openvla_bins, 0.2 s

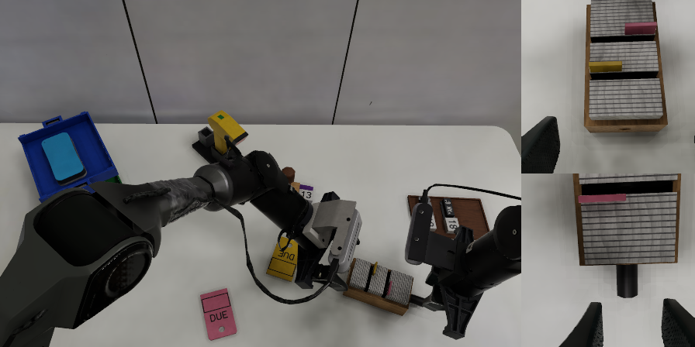R 266 184 647, -16 53 84, 35 -76 55, 31. L 136 141 672, 66 62 43, -35 75 -56, 76. Camera 688, 0 -59 -80

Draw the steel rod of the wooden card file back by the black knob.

128 128 129 128 128 128 81 128 128 128 128 128 128 195
